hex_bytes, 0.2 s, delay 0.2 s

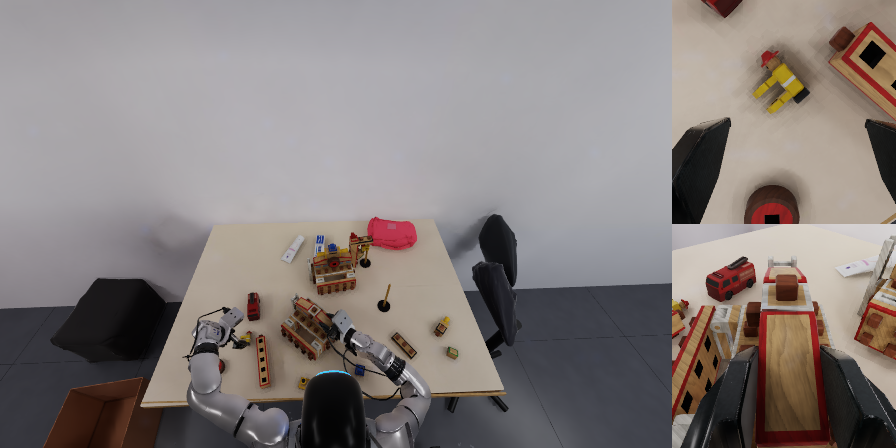R -33 871 393, -76 24 60, 62 0 79, 31. L -333 924 351, 27 93 25, 81 -8 -59, 76. Camera 1004, 0 72 70, 100 -1 0

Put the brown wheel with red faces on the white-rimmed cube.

800800800800800800FFF73C79379A86D7006900D8
